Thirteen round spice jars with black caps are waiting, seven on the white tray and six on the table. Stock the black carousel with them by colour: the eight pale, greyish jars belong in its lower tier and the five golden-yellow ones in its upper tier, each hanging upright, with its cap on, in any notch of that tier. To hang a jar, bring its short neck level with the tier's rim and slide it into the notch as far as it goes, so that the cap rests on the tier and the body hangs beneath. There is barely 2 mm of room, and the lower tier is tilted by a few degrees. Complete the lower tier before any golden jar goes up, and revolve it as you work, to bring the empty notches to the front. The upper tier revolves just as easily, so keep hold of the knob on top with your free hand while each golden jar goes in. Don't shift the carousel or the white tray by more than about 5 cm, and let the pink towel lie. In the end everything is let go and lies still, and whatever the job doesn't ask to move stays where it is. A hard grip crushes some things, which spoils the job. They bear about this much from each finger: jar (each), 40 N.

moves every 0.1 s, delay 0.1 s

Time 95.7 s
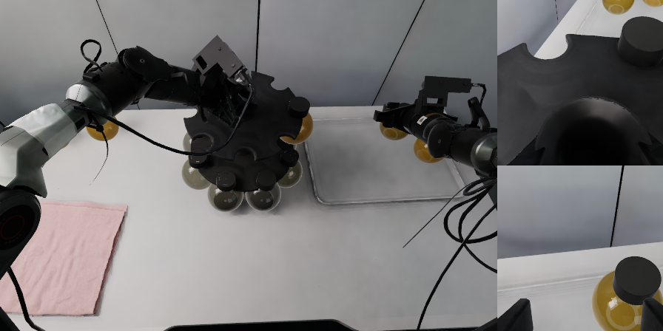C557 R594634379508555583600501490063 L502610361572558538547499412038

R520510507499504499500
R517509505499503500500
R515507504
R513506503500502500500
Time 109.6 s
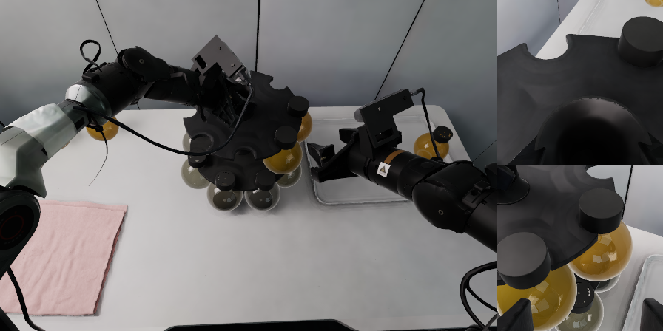C557 R540610336463554575590501544063 L502610361572558539548499412038

R538509510501512500500 L499500501500492500500
R533508509501511501500 L499500501500493500500
R535508511501511501500 L499500501500492500500
R538509512502512500500 L499500500500490500500
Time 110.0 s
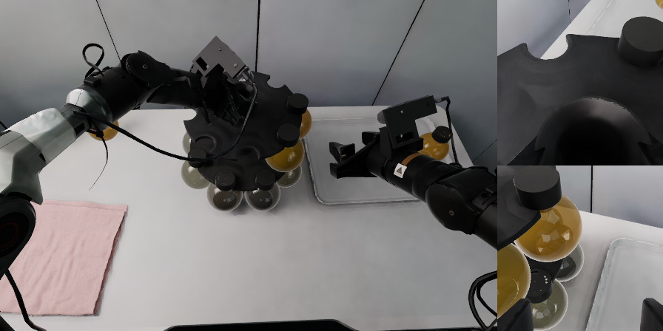C557 R551613339472555579594501533063 L502610362568558544555499416038

R533508511502510500500 L499500500500490500500
R533512512501511500500 L499500501500489500500
R536515514500512500500 L499500501500488500500
R532515512499511500500 L499500501500490500500
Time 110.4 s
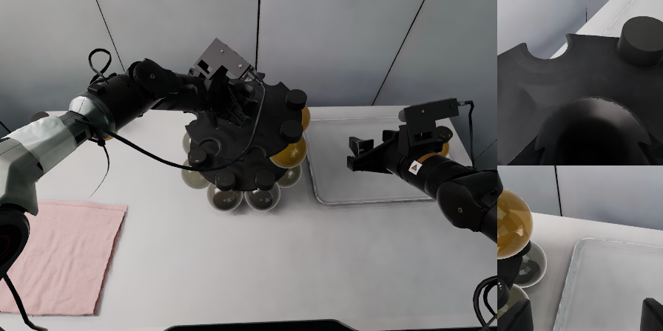C557 R562616343482554583598501521063 L502610362562558552565499424038

R534515512499511500500 L499500500500490500500
R537516513500511500500 L499500500500489501500
R532515512500510500500 L499500500500490501500
R533516512500510500500 L499500500500489500500
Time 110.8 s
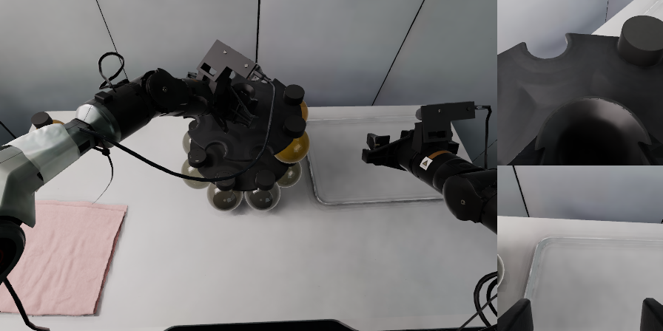C557 R573620347492554584600501509063 L501610362555559559573499432038

R536516513500511500500 L499500500501489500500
R533514511500510500500 L499500500501490500500
R534514512500510500500 L499500500501491500500
R537514513500511500500 L499500500501490501500
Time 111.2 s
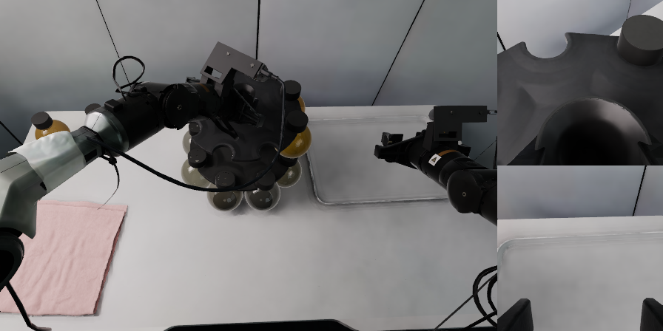C557 R583624350501555583600500499063 L501610362548558565581499441038

R533511512501509500500 L499500500501492501500
R535510514501510500500 L499500500500491500500
R538511515501510500500 L499500500501490501500
R534509513501508499500 L499500500500491501500
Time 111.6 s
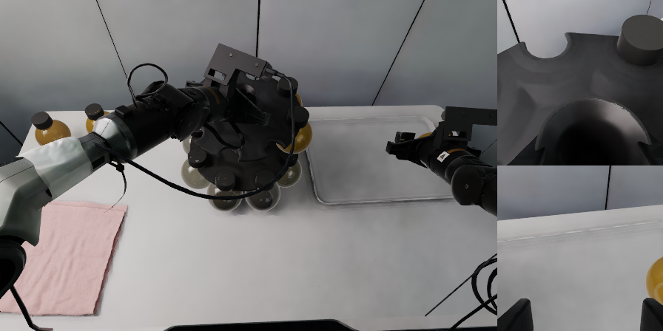C557 R594629354510556582599500488063 L501610362541558570587499451038

R535510513502509500500 L499500500500490501500
R538511515502509500500 L499500500500490501500
R533509513501508500500 L499500500500491501500
R532509512501508500500 L499500500500492501500
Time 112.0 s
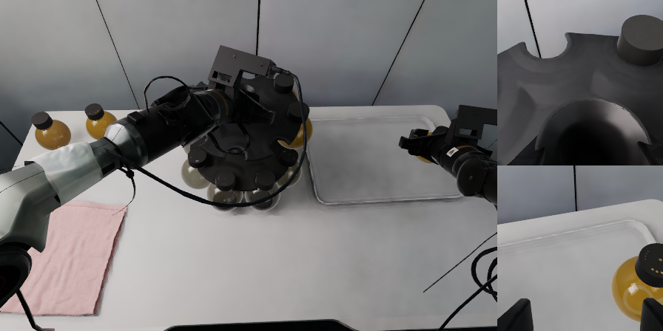C557 R604633358517556581598501479063 L501610363533558575592499460038

R530509511501507499500 L499500500501493502500
R530509511501506499500 L499500500500494502500
R525507508501505500500 L499500500500495501500
R520505507502505500500 L499500500500497502500
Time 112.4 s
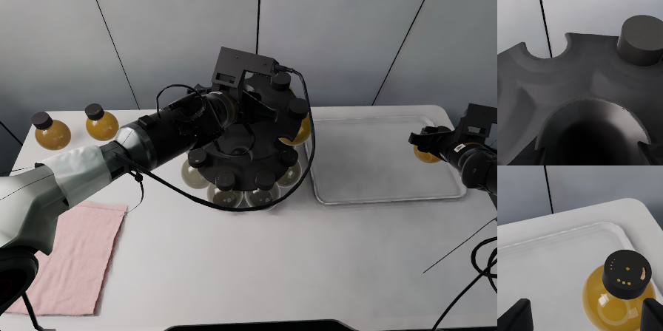C557 R612636361522557579596500473063 L500610363528558577594499467038

R517504506502504500500 L500500500500497502500
R516503506502503499500
R515503505501503500500
R514502504501503500500
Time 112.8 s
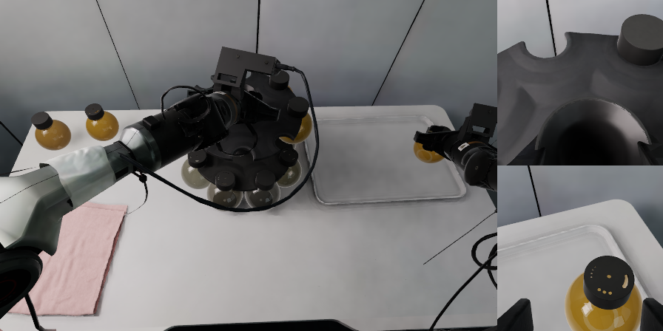C557 R616637363525556579595500470063 L500610363525558577595499469038

R513503504501503500500 L500500500501499502500
R512503504
R511503503
R509502502
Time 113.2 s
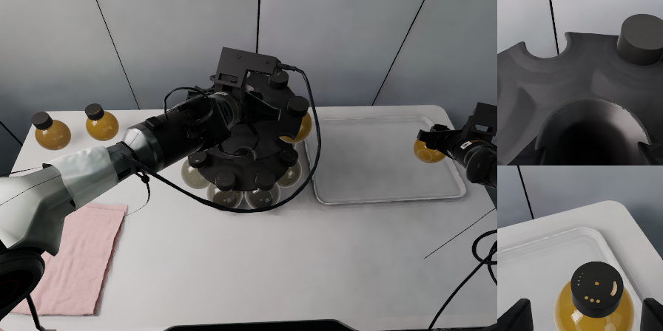C557 R619638364526556579595500469063 L500610363524558578596500471038

R506501501
R505500501
R505500501
R505500501
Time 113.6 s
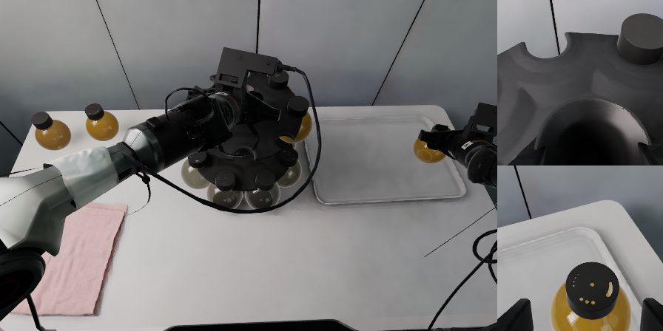C557 R619639364526556579595500468063 L500610363524558578596500471038

R504500501
R502499501
hold
hold
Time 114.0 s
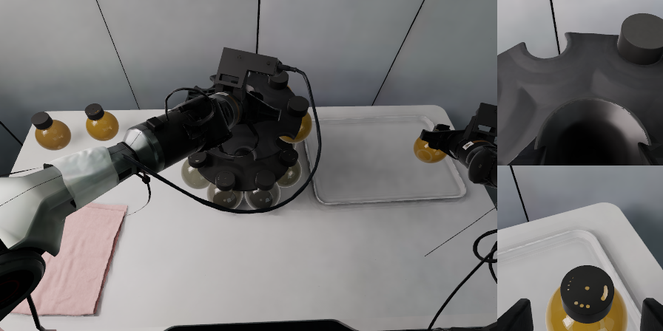C557 R620638364527555579595500468063 L500610363524558578596500471038

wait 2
R502506505
R504511511
R506515515
R506516517
R505514515
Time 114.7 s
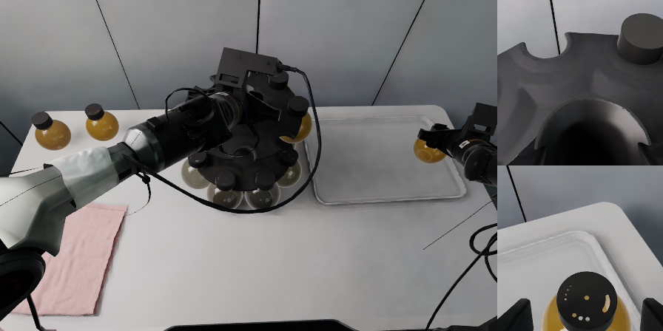C557 R622643369527556579595500468063 L500610363524558578596500471038

R504512512
R503508508
R502506506
R502502504
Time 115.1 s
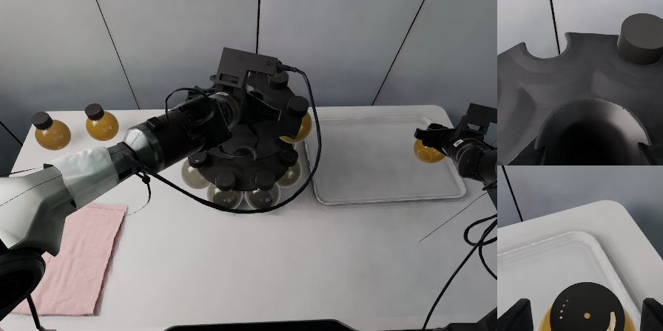C557 R623647372527556579595500468063 L500610363524558578596500471038

R501500502
R500500500500501499494
R500500500500501499494
R499500500500501500489
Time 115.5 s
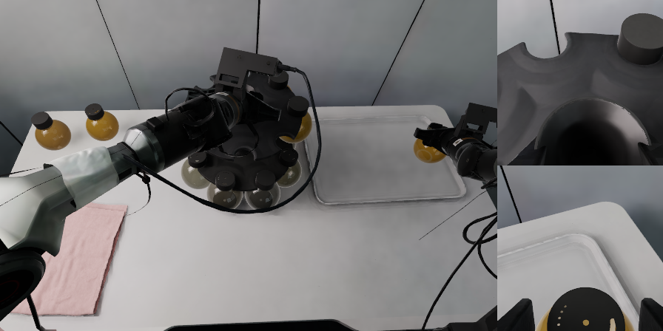C557 R624647372528555579595499467058 L500610363524558578596500471038

R499501500500500500489
R499501500500500500489
R499501500500500500489
R499500500500500500489
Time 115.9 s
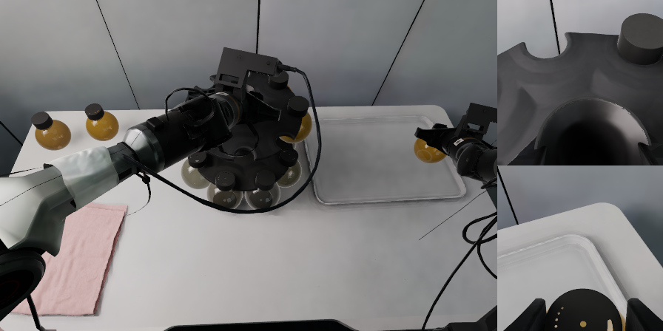C557 R624647372528555579594500467042 L500610363524558578596500471038

R498501499500500500489
R498501499500500500494
R498501500500500500494
R499491500500499500494
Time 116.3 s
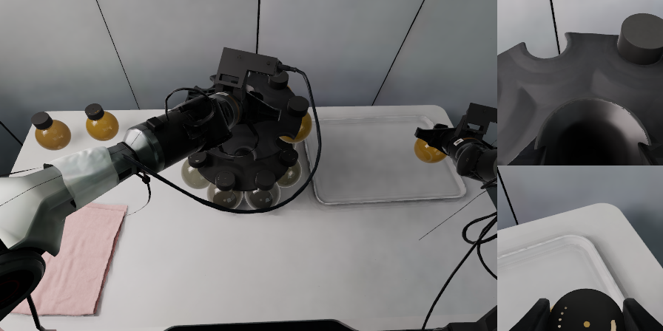C557 R624647372528555579594500467041 L500610363524558578596500471038

R499482499500499500505
R493467496
R487452494500498500500
R477454492501495500500
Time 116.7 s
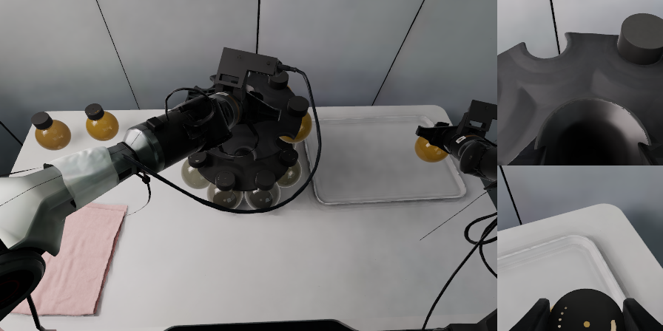C557 R622640371527556578595500468041 L500610363524558578596500471038

R469462488501494500500
R465471485501493500500
R474483487499495500500
R474487486499495500500
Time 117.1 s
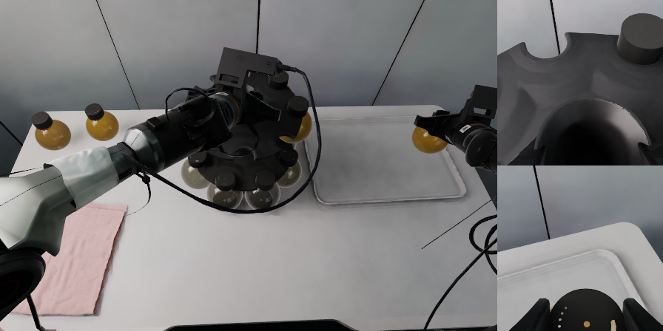C557 R612630368521555581597500475041 L500610363524558578596500471038

R469488484500493500500
R462487482500492501500
R472489487500494501500
R472490486500493500500
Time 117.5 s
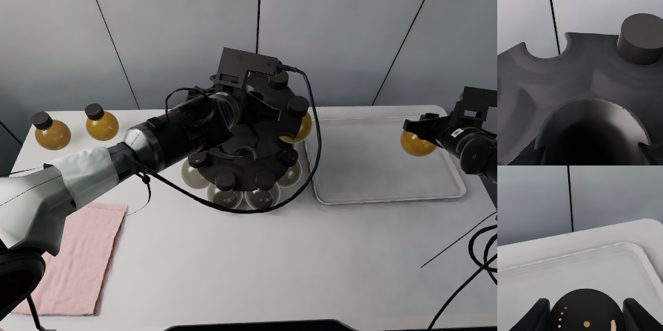C557 R602627364515555582598501482041 L500610363524558578596500471038

R469490484500492500500
R462489481500491500500
R472491486500493500500
R472491486500493500500
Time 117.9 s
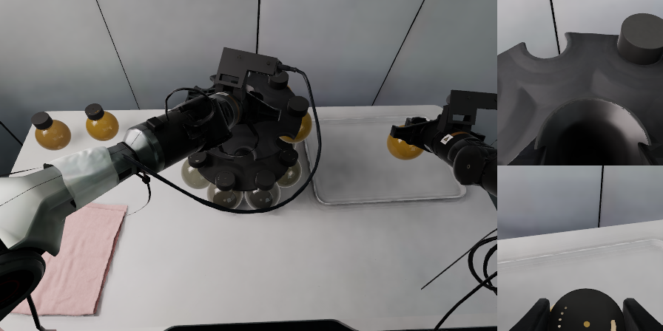C557 R591624359507554584600500491041 L500610363524558578596500471038

R468491484500492500500
R462490481500490500500
R473492486500493500500
R473492486500492500500
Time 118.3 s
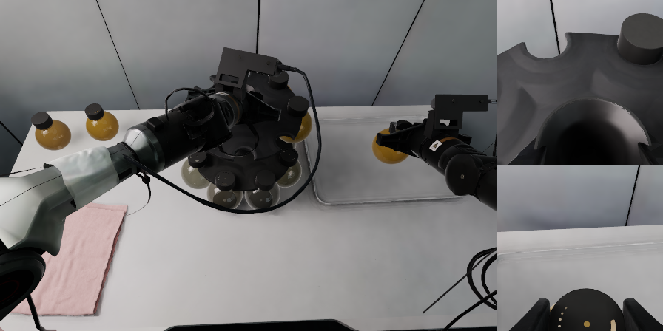C557 R581622354499554584600500501041 L500610363524558578596500471038

R468492484500491500500
R462491481500489500500
R473493485500492500500
R473494485500492500500
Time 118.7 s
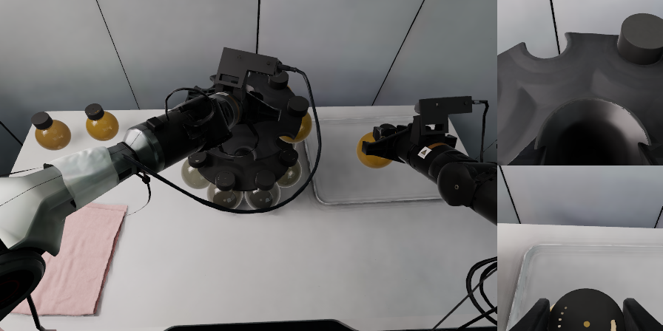C557 R570620350490553584599500512041 L500610363524558578596500471038

R468493484500491500500
R461492481500488500500
R472493486500492500500
R472493486500492500500
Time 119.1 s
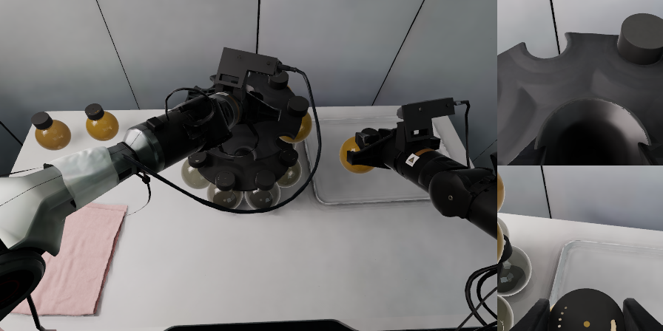C557 R559618346480553582597501523041 L500610363524558578596500471038

R468493484500490501500
R462491481500488500500
R473493486500491499500
R473493487500491499500
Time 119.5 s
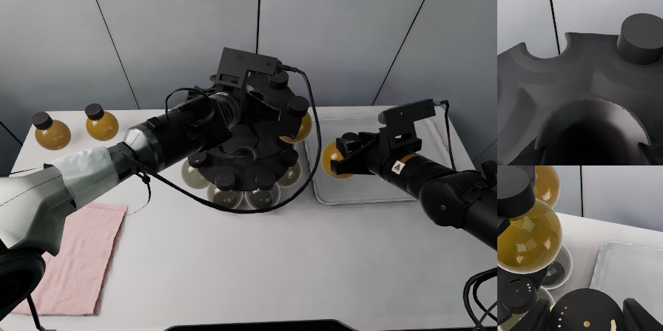C557 R548616341470553579594501535041 L500610363524558578596500471038

R470490487500491500500
R467487487501490500500
R473487490501492500500
R478487493501493500500
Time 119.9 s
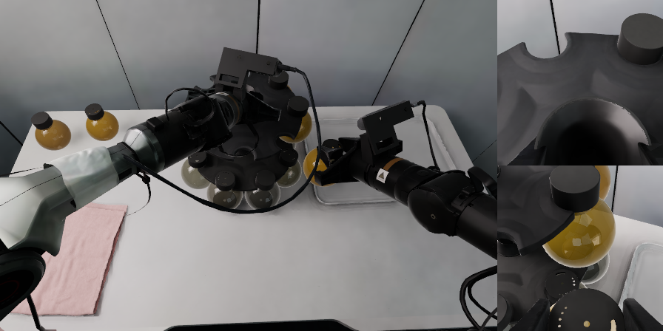C557 R538615337462554575590501545041 L500610363524558578596500471038

R482489495501495500500
R484490496501495500500
R487492497501496500500
R490494497500497500500
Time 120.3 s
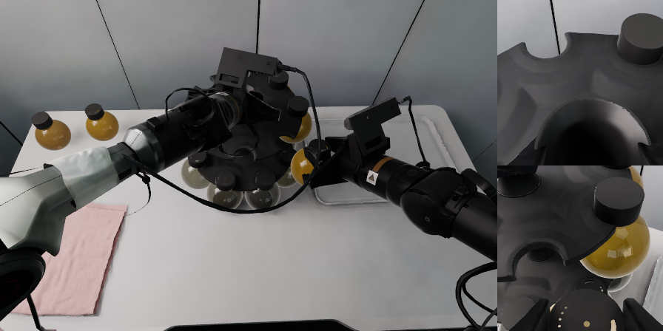C557 R533612335457553573587501550041 L500610363524558578596500470038

R491496498
R492497498500498500500
R492497499500498500500
R492496499500497499500
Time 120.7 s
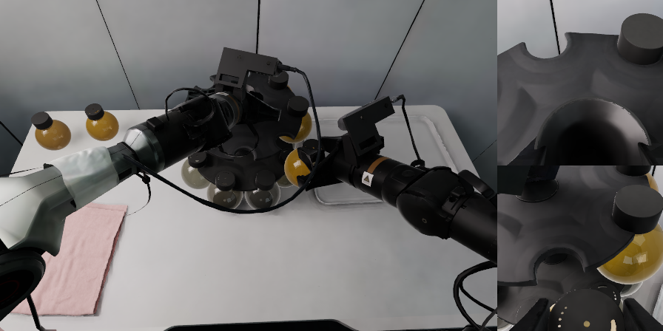C557 R530612334455552572585502552041 L500610363524558578596500470038

R494496500
R497497500
hold
hold
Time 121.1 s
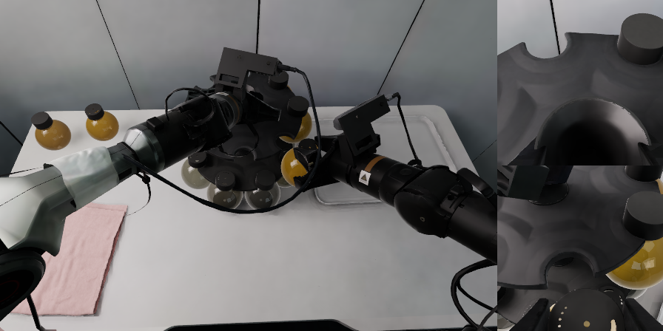C557 R528611334454552572584500554041 L500610363524558578596500470038

hold
hold
hold
hold
